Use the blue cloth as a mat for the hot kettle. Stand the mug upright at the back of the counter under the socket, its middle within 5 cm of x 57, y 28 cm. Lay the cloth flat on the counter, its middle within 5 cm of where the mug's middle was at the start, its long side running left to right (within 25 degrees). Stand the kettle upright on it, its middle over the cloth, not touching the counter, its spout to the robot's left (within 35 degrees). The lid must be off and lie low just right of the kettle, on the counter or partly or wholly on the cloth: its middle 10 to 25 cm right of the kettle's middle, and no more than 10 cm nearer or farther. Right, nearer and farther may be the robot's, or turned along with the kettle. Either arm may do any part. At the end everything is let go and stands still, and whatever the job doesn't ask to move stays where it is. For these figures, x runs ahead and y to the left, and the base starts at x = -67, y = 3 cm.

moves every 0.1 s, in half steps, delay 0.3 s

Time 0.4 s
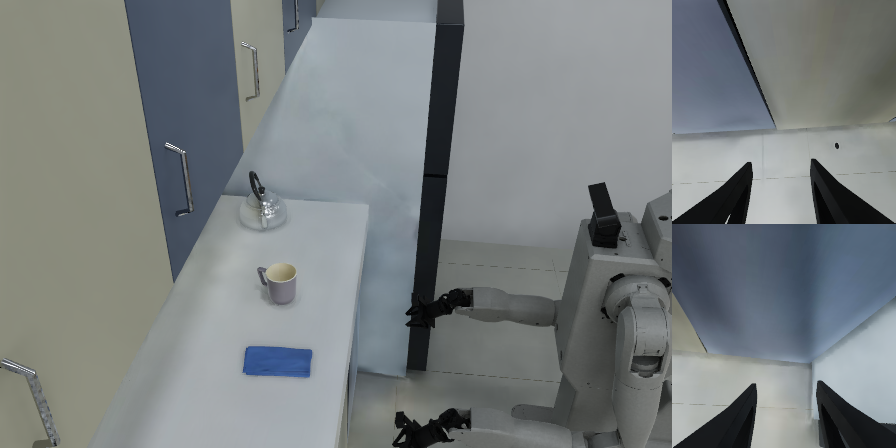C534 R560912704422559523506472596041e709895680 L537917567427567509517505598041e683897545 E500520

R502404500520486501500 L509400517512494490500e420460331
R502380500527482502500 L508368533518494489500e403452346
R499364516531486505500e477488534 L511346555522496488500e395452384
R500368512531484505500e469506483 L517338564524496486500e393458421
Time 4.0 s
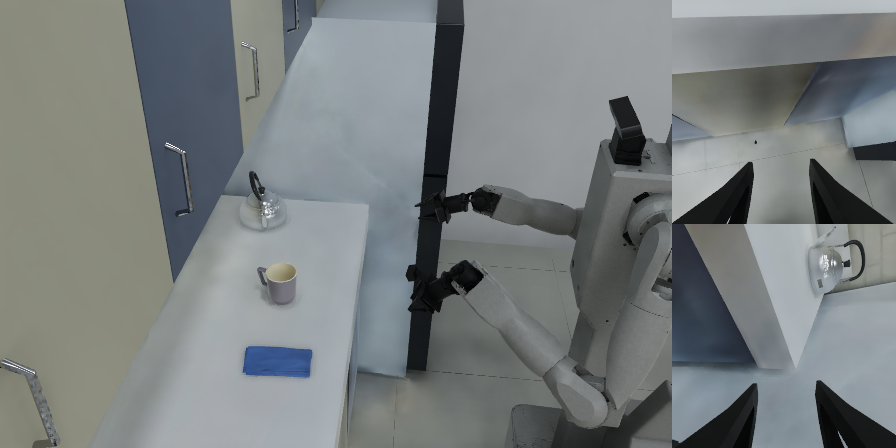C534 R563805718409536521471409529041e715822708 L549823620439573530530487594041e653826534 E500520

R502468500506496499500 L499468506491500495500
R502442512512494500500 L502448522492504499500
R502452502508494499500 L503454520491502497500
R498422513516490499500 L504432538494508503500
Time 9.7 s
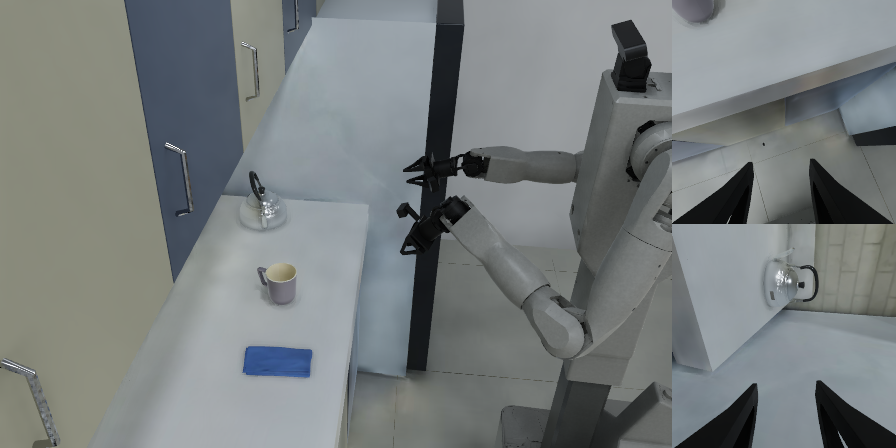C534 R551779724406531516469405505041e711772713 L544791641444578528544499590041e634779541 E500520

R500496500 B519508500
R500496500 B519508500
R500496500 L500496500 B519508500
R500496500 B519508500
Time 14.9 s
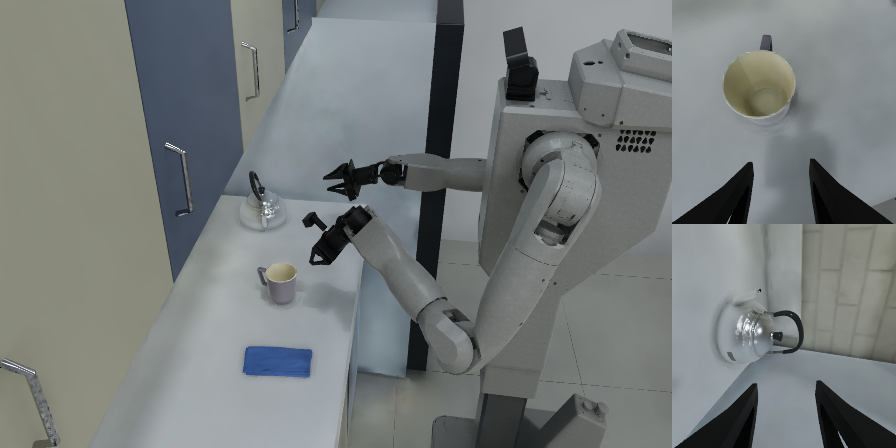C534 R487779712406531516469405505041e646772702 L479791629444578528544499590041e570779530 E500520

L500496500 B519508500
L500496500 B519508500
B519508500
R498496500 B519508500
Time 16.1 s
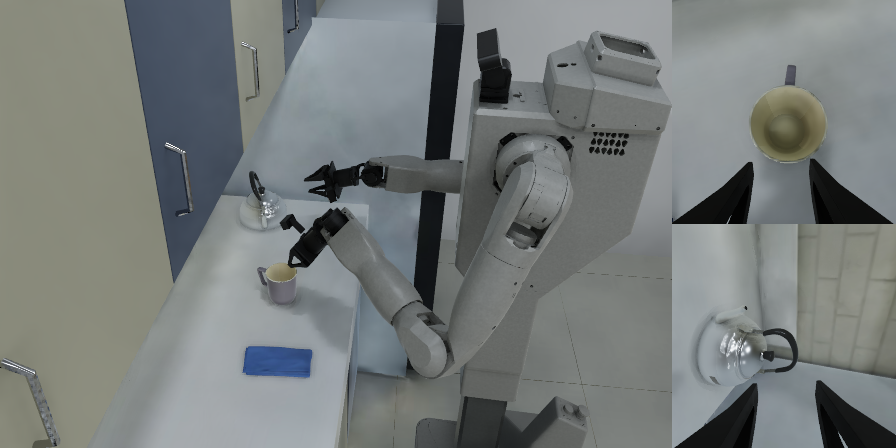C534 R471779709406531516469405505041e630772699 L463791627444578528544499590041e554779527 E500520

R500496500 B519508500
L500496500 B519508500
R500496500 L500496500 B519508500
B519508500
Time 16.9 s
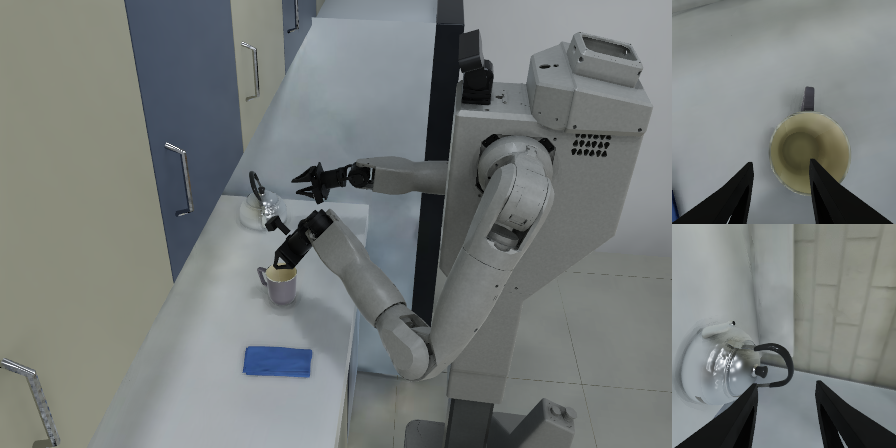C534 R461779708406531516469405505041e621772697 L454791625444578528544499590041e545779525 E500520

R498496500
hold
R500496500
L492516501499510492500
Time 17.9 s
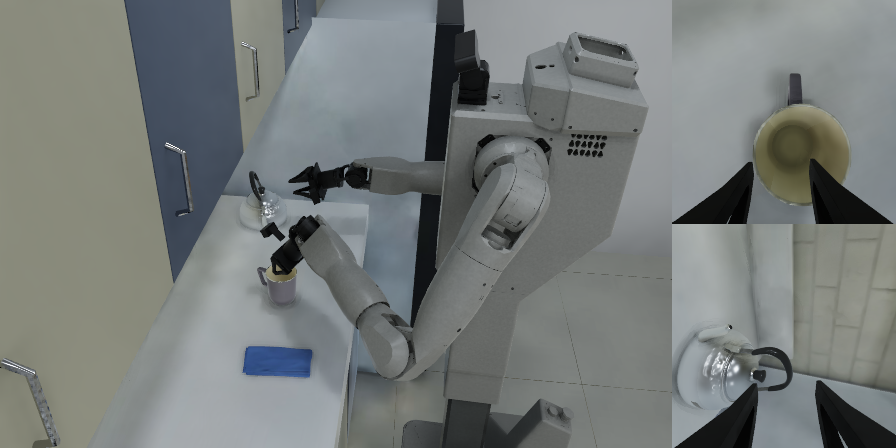C534 R460779707406531516469405505041e619772697 L452800627459585534557495582041e530771517 E500520

R500496500 L478530500
R500496500 L490526510e471472499
R500496500 L493518509500500502460e473474496
R500496500 L492498501498502500460
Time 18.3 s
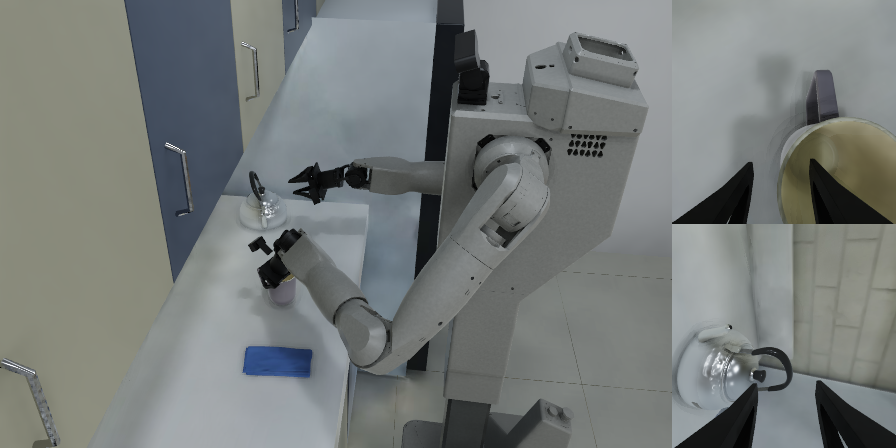C534 R460779707406531516469405505041e619772697 L447810626464587534560494580041e519763513 E500520

L485484496500498502473
R500496500 L493490497500498502488
L496492501502500502488
L496492501502500500489
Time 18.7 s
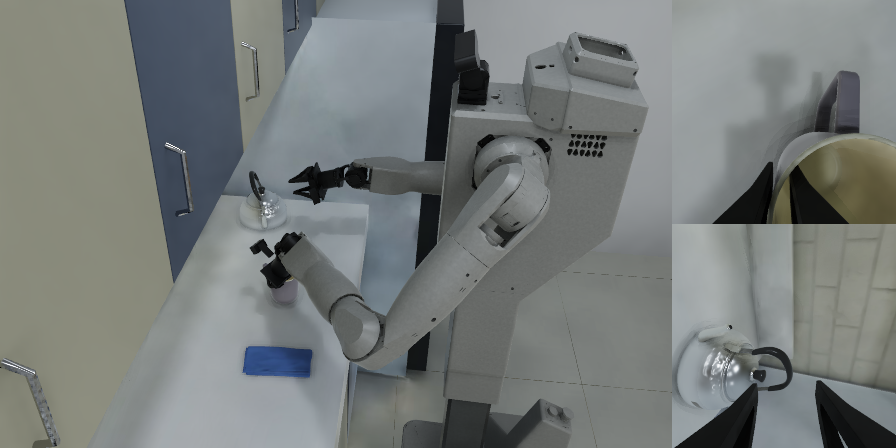C534 R460779707406531516469405505041e619772697 L448814629465587535561494579012e517761514 E500520

R500496500 L498472500
L498454500
L497436505e471464485
L498430502e460454482
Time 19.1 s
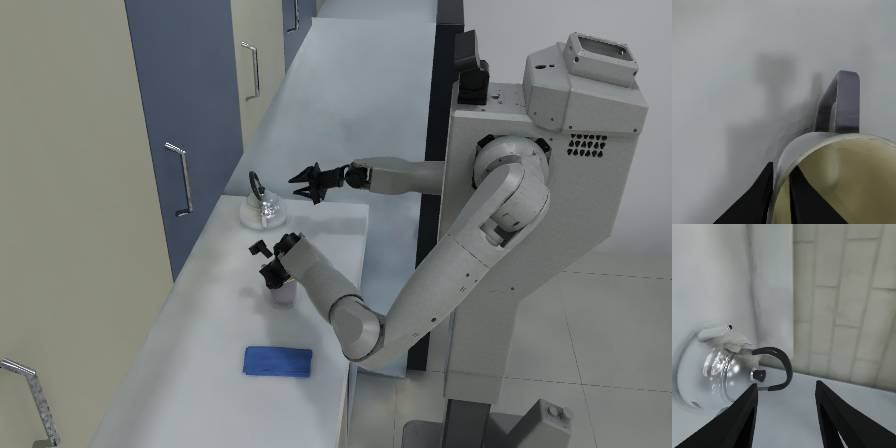C534 R460779707406531516469405505041e619772697 L447814628465587534561494579012e515760513 E500520

L490446500
L487470498
R500496500 L496494499
hold
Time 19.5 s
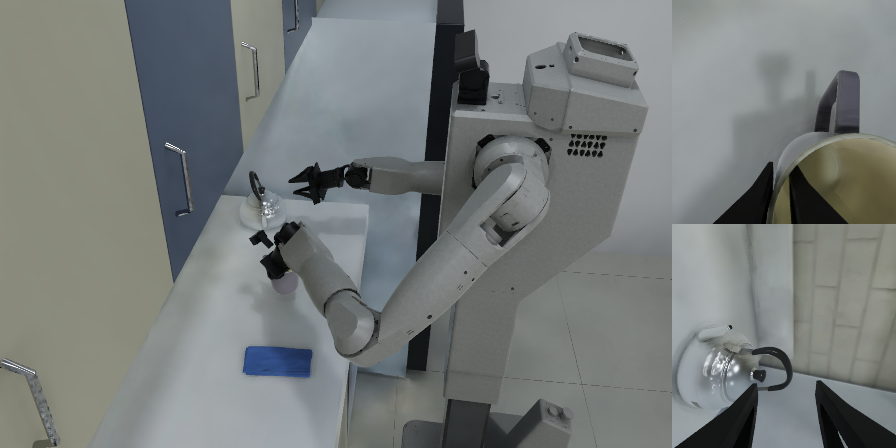C534 R460779707406531516469405505041e619772697 L447803629465587535561493579012e512756511 E500520

hold
hold
hold
hold
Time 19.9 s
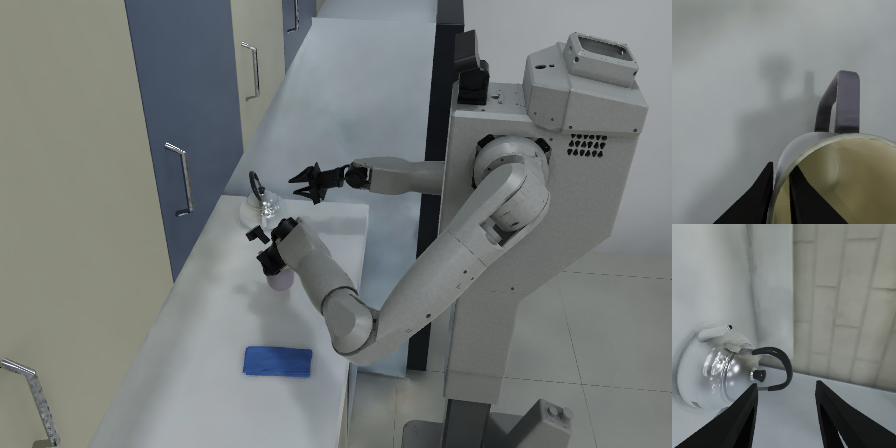C534 R460779707406531516469405505041e619772697 L446802628464587534561494579012e511755511 E500520

L500496500
L498496500
R500496500 L500496500
L500496500
L500496500
L500496500
R500496500 L500496500
L500496500
L500496500
L500496500
L500496500
L500496500
L500496500
L500496500
L500496500
L500496500
L500496500
L475496482500498500490
R500496500 L452496466500496500490
L453494465e470456479
L444492459496492503490e465446474
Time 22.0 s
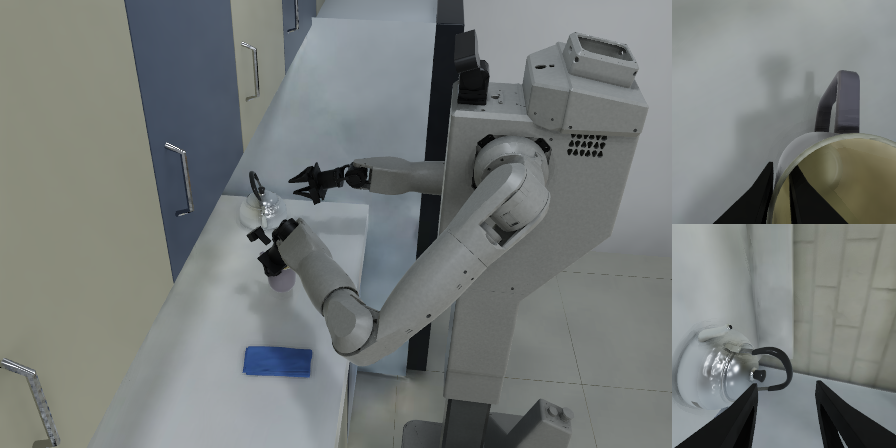C534 R460779707406531516469405505041e619772697 L446803628465587535561493579012e510754510 E500520

L436486458500494502490
L427484452500492502490
L429488451498492502490
L435494454500494500490e473452484
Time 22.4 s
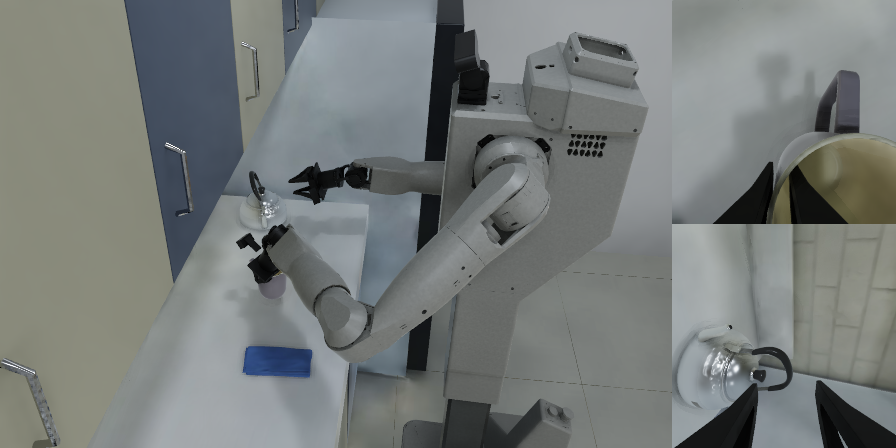C534 R460779707406531516469405505041e619772697 L438804621464587533559494581012e507749507 E500520

L433494453500494500490e471448483
L424484448498492502490
L422482448501490504490
L429488453500492502490
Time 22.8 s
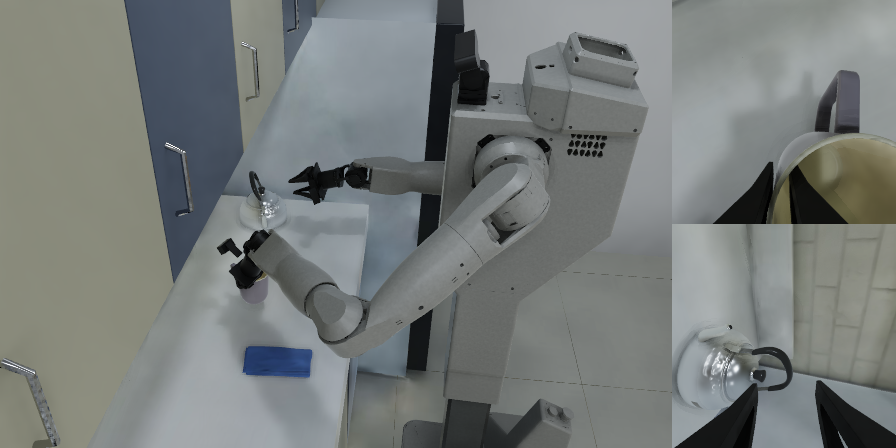C534 R460779707406531516469405505041e619772697 L426805613463587532556494583012e503743505 E500520

L437494454500494500490e479460495
L435494452500494500490e475456498
L429484451500492502490
L425482452500492502490
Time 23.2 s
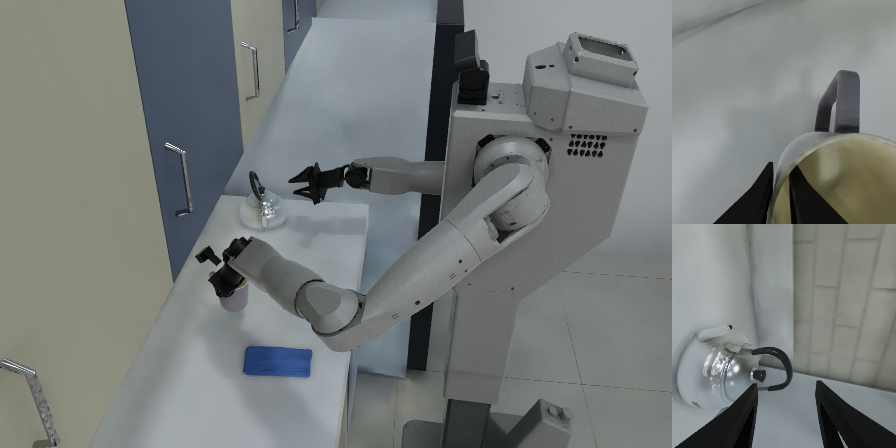C534 R460779707406531516469405505041e619772697 L412804604460587530551494586012e499737503 E500520

L429488453500492500490
L433492453498492500490
L438496458498494500490e480470516
L441498463500496500490e479468520
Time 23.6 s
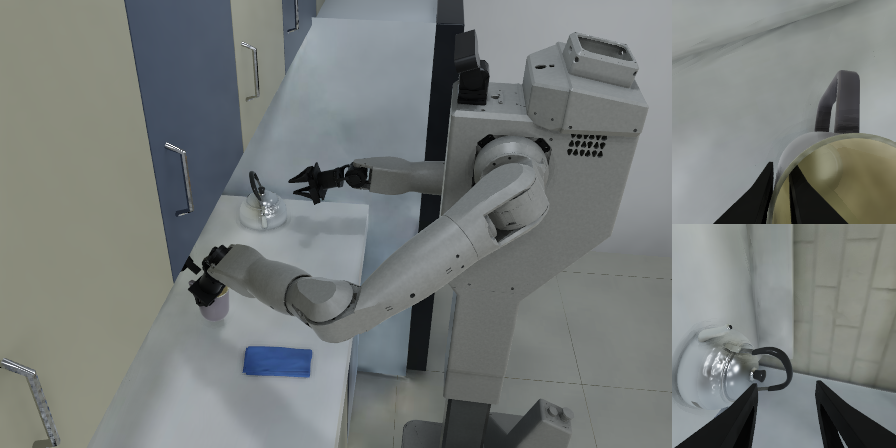C534 R460779707406531516469405505041e619772697 L399803593458587528547495588012e496731504 E500520

L437494464500494502490
L442512467502492502490
L453534472
L477542486
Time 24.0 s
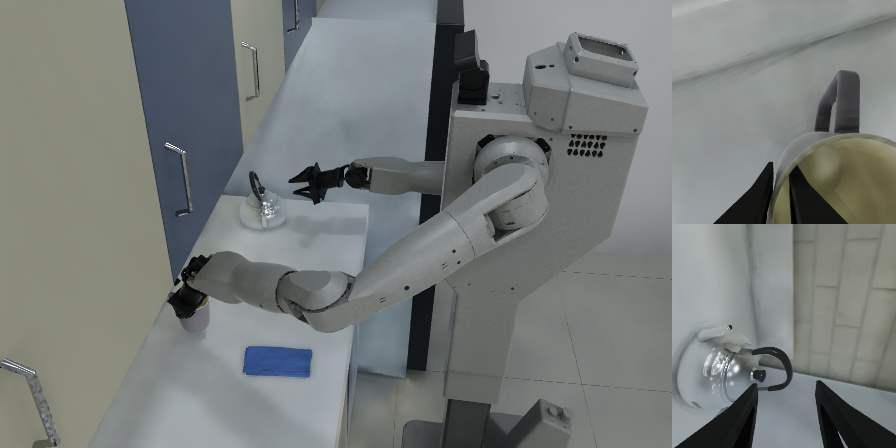C534 R460779707406531516469405505041e619772697 L389805586458587526545495589012e493728507 E500520

L496538499
L503520508500500498531
L503506506500500500531
L498494500500500500525
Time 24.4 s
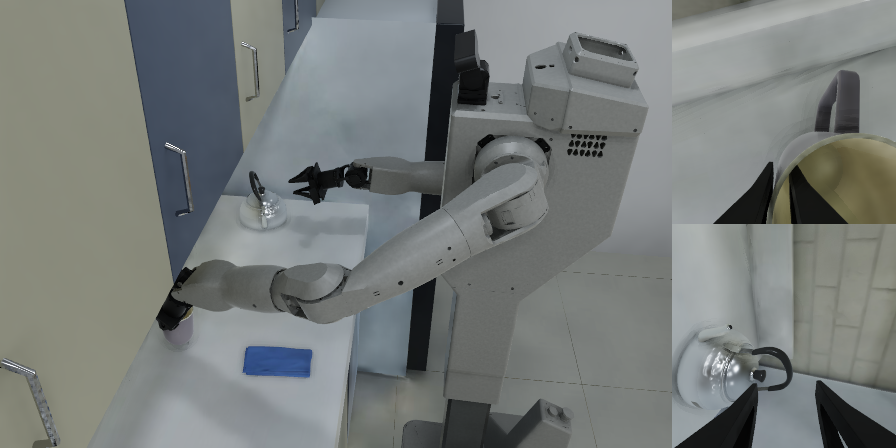C534 R460779707406531516469405505041e619772697 L381812580456586525542495591012e492729512 E500520

L498494498500500500506
L498496498
L499498496
L499500496
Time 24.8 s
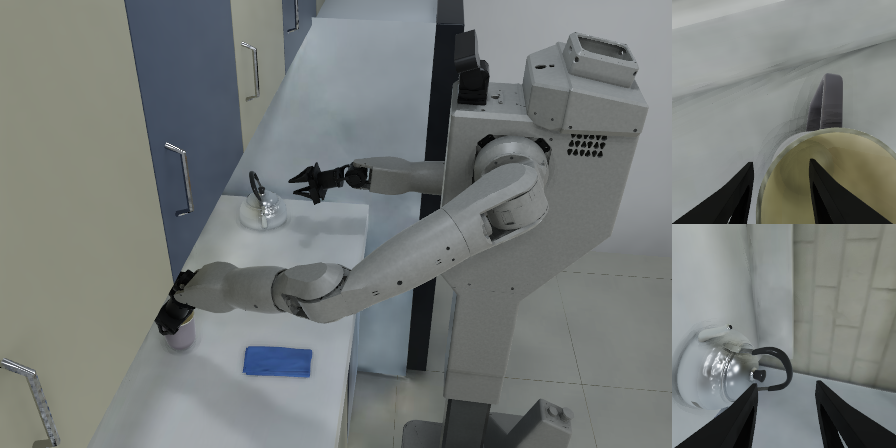C534 R460779707406531516469405505041e619772697 L381812582456586525542495590041e492730514 E500520

R498496500 L513464492
L526428483
R500496500 L531398480
R500496500 L526390465
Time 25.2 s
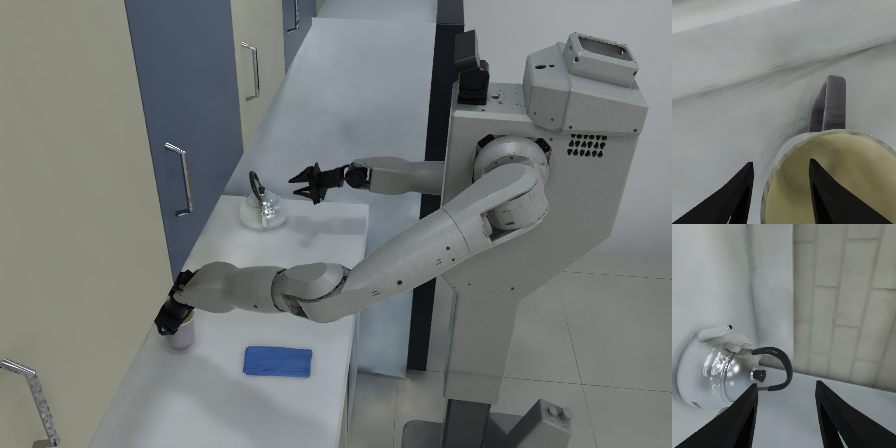C534 R460779707406531516469405505041e619772697 L382812582456586525542496590041e492729512 E500520

R500496500 L516432475
L506476489e501478480
R500496500 Le496486499
R500496500 L508504509
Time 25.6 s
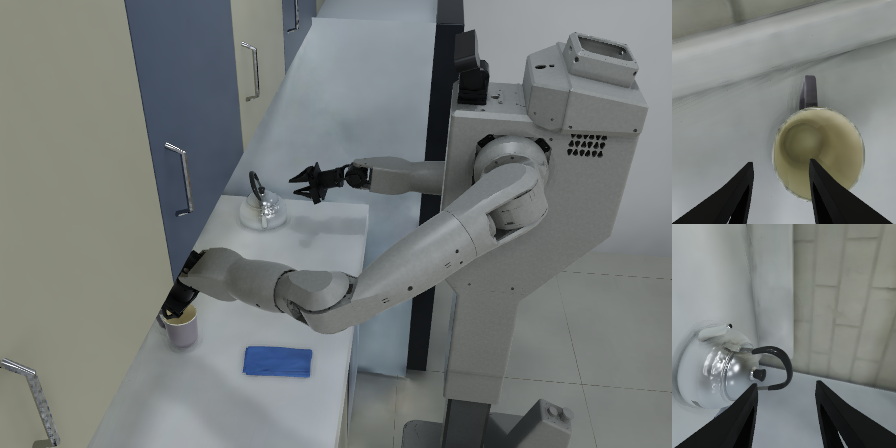C534 R460779708407531516469405505041e619772697 L387792578456586525542495591041e494724500 E500520

L503496508
R500496500 L503496506
L501496504
hold
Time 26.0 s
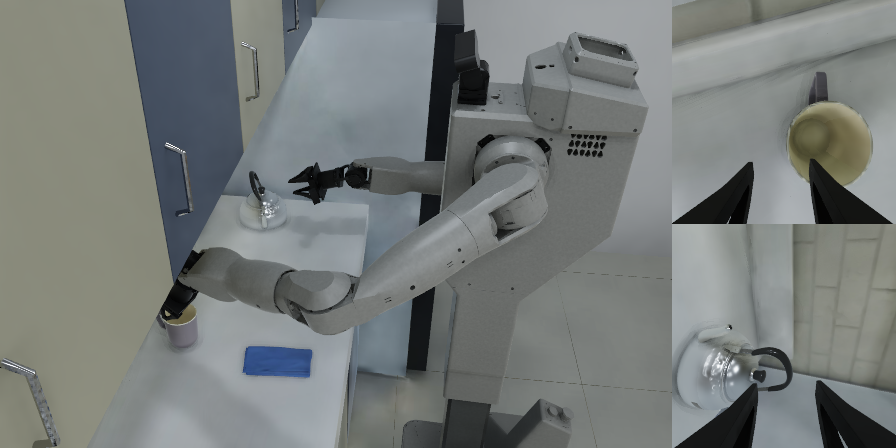C534 R460779707406531516469405505041e619772697 L387794577456587524542496591041e494722498 E500520

hold
hold
hold
hold
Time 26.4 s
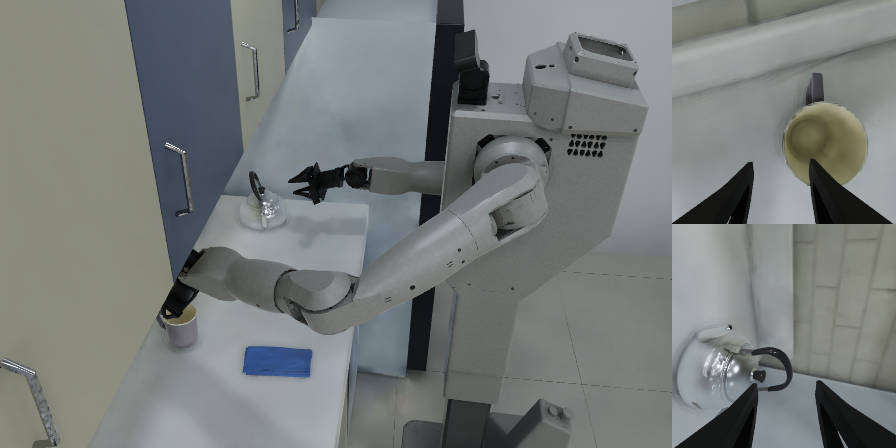C534 R460779707406531516469405505041e619772697 L387794577456586525542495591041e494722497 E500520

hold
R500496500
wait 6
R500496502
R500496500
hold
hold
hold
R488500524502498500500 L522496496500512500500
R474506549504494497500 L543496491500526500500
R467508570506492497500 L550496485500530502500
R461494580506492499500 L539496469498524502500
R466492571504494499500 L532494474498522502500e511468458
R465498565504492499500 L535492482498524502540e510468462
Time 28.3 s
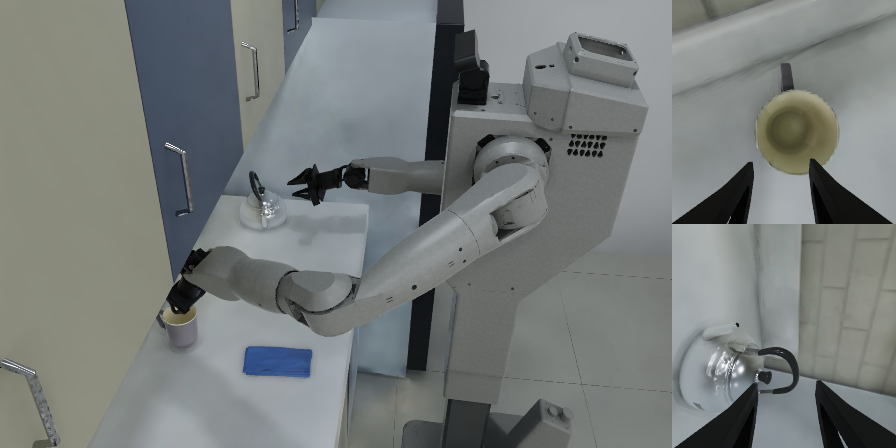C534 R458783712407533513467406503041e617771699 L394794581461586533554493584041e495721494 E500520

R465500567506492499500 L538486485499526504540
R469500566506494499500 L536488488501524504535
R471494558504494499500 L546490484501526504516
R472496548502492500500 L559496480498532502506
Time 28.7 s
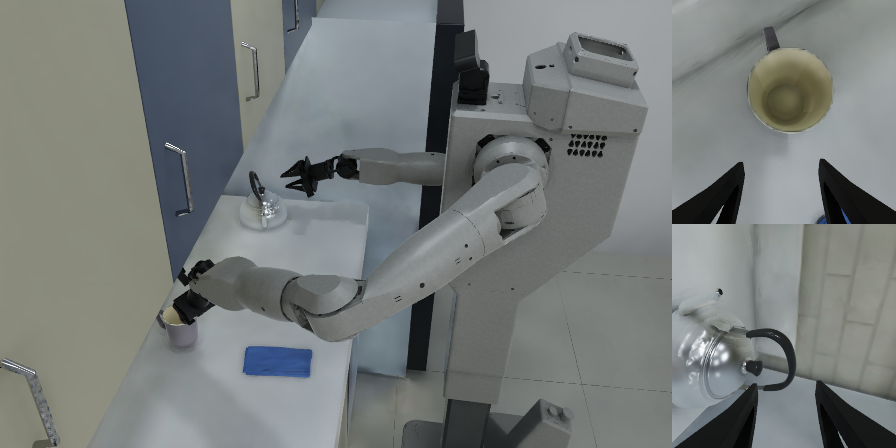C534 R452784725406534509466406498041e611768705 L402795576466586538567494574064e497716485 E500520

R481496530 L565498475498536502500e533494454
R490492514 L557494476501536504500e531502458
R496492501 L557506480500534502500
R497494496 L565520479498534500500
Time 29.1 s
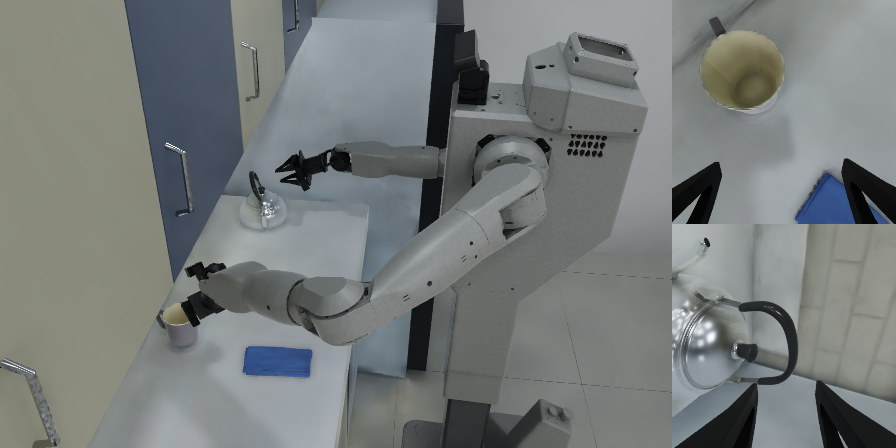C534 R447785736406535506465407495041e605765709 L413794576474585546582495556088e500713478 E500520

R499496496 L557520480498536502500e524508476
R499496496 L552514485500536502500e527518479
R500494498 L550524483500534502500
R500494498 L559544480498536500500
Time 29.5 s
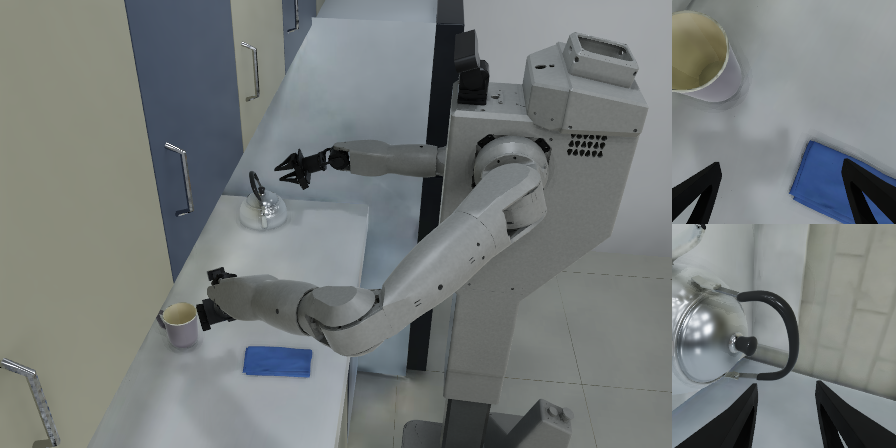C534 R447785737407535506465407494041e604765710 L427796572488585552596496529088e506713472 E500520

R500496500 L558546482500536500500
L550540485500536502500e519528495
L548540486500536502500e520534499
L552548485500536502500
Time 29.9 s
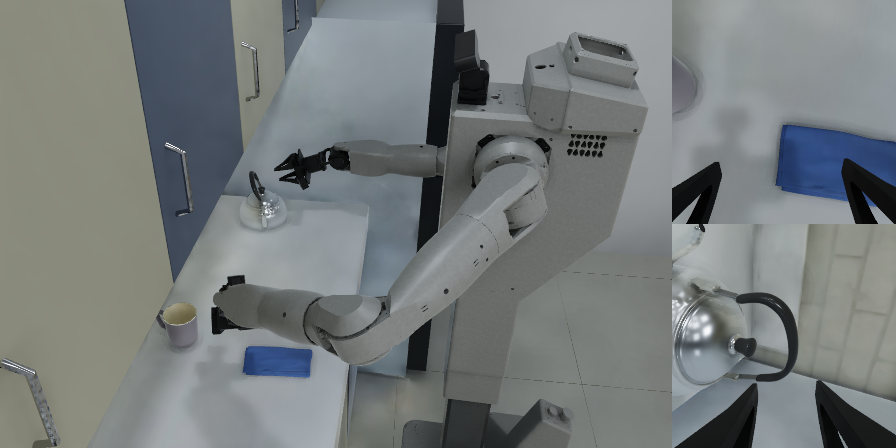C534 R447785737406535506465407494041e604765710 L438802570500584555600497504088e509716469 E500520

L540540485498522498500
L531530489498518498500
L523520492500520502500e511520502
L519518493500520502500e513522502
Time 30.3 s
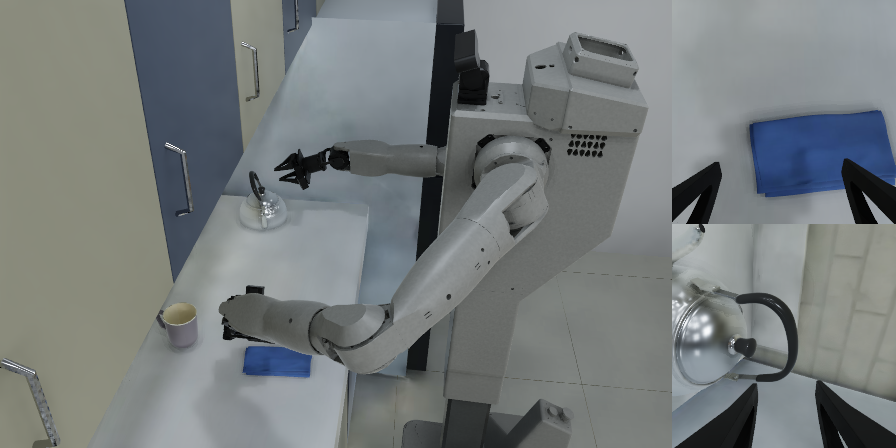C534 R447785737406535506465407494041e604765710 L447810568512583554598498482088e511720469 E500520

L524522496500514500500
L529528493498512498500
L521518494498510498500
R500496500 L513510496498510500500
